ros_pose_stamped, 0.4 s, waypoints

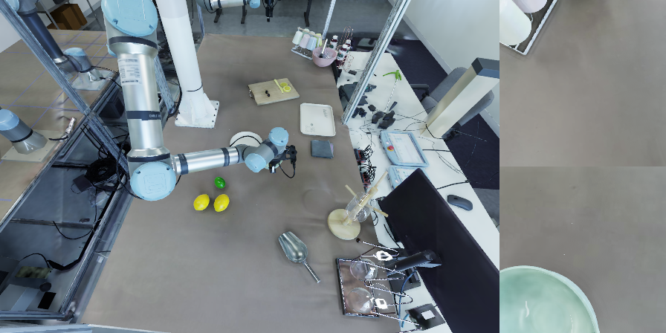R 493 -484 92, -2 22 -98, 8 -97 -22, 3. L 452 815 291, 11 -2 -99, -23 -97 0, 88. Camera 423 -1134 997, -4 58 -81, 100 7 1
right_pose: {position: {x: 0.4934, y: -0.4837, z: 0.0923}, orientation: {x: -0.993, y: -0.039, z: 0.005, w: 0.110}}
right_gripper: {position: 0.0029}
left_pose: {position: {x: 0.4525, y: 0.8150, z: 0.2908}, orientation: {x: 0.992, y: -0.113, z: 0.056, w: 0.004}}
left_gripper: {position: 0.0876}

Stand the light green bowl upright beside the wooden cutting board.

right_pose: {position: {x: 0.4935, y: -0.4841, z: 0.1663}, orientation: {x: -0.993, y: -0.039, z: 0.004, w: 0.111}}
right_gripper: {position: 0.0000}
